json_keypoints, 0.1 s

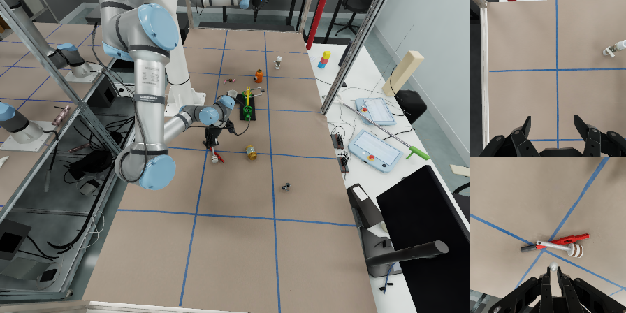R 219 -423 82, -37 -20 -91, 49 -87 -1, 19. L 478 843 246, 0 4 -100, -2 -100 -4, 87. Camera 402 -1118 1009, -2 56 -83, 100 6 1
{"right": {"points": [263.5, -398.9, 190.9, 209.6, -405.8, 82.1, 228.4, -439.6, 81.9]}, "left": {"points": [478.4, 838.9, 365.7, 477.6, 789.7, 243.8, 479.2, 896.7, 247.7]}}

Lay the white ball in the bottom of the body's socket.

{"right": {"points": [262.3, -400.4, 201.4, 212.8, -415.6, 92.6, 222.5, -433.0, 92.5]}}
